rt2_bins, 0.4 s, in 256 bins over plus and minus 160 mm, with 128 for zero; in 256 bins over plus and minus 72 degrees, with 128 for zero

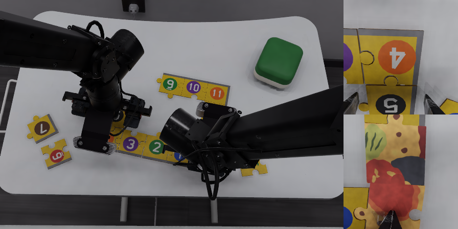R 213 -72 14, 28 -3 -96, -19 -98 -2, 0. L 296 125 21, 0 2 -100, 20 98 2, 63. Camera -12 10 711, 42 -2 -91, 0 -100 2

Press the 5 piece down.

0 128 128 128 128 128 128 255 133 127 128 127 129 128 80
